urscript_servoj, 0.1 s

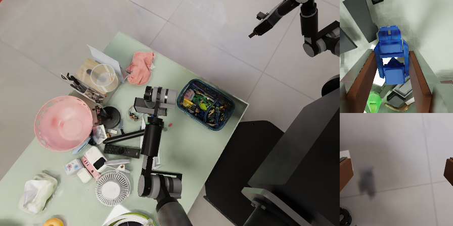R joints 122 -65 -85 -116 31 131 11, 407 -479 158, 28 1 -96, -2 -100 -2, 74. L joints -126 -102 147 -69 -24 99 -1, 531 134 21, 0 1 -100, -84 -54 0, 24. Camera 268 311 1146, 18 -20 -96, -76 -66 0
servoj([2.1337, -1.1283, -1.4754, -2.0180, 0.5487, 2.2908, 0.1845]) # right
rq_move(0) # right
servoj([-2.2058, -1.7739, 2.5712, -1.2098, -0.4253, 1.7237, -0.0166]) # left
rq_move(172) # left

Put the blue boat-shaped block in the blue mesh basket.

servoj([-2.2278, -1.7748, 2.5598, -1.2578, -0.4414, 1.7796, -0.0321]) # left
rq_move(255) # left
